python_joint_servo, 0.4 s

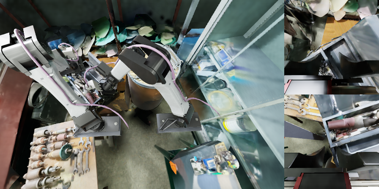R joints 56 132 74 -4 -42 -49, 183 220 137, -35 66 -66, 90 44 -4, 42. L joints 31 127 57 27 15 14, 423 426 136, 74 15 -65, 19 -98 -1, 61. Camera -81 3 753, 41 -4 -91, -5 -100 2
right.servo_j([0.972, 2.305, 1.291, -0.072, -0.727, -0.850])
right.gripper.move(0.042)
left.servo_j([0.546, 2.215, 0.998, 0.476, 0.263, 0.242])
left.gripper.move(0.061)

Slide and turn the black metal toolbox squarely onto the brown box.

right.servo_j([1.034, 2.299, 1.293, -0.008, -0.798, -0.782])
right.gripper.move(0.040)
left.servo_j([0.513, 2.242, 1.033, 0.446, 0.465, 0.283])
left.gripper.move(0.060)
